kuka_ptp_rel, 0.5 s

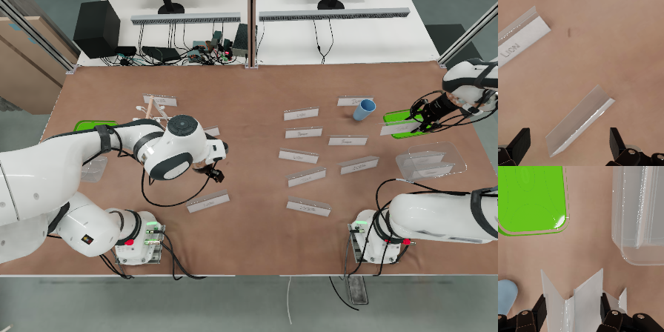R joints -14 -3 -13 -137 10 128 49, 421 -704 177, -3 17 -98, -99 -12 1, 61. L joints -35 -21 -26 -153 -13 130 -21, 188 194 189, -4 2 -100, -49 -87 0, 89. Camera -53 22 936, 35 1 -94, -1 -100 -1

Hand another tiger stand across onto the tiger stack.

R: PTP_REL {A1 -3.98, A2 2.16, A3 -4.58, A4 2.33, A5 -1.01, A6 -1.39, A7 -7.85}
R: GRIP(21.6)
L: PTP_REL {A1 -4.54, A2 -0.37, A3 1.09, A4 -4.55, A5 -0.56, A6 4.11, A7 11.01}
